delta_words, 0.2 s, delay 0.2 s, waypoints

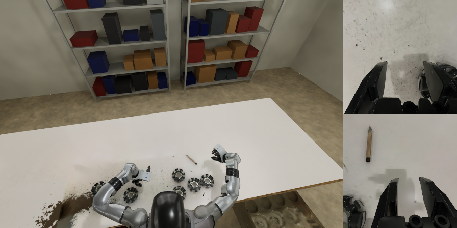R 262 906 478, -42 77 47, 76 1 65, 28. L -197 924 327, 24 97 -7, -23 -1 -97, 46. Camera 992, -2 72 70, 100 2 0

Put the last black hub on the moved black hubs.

R right 0 tipaway 0 open 1 L left 69 near 29 cw 4 open 1
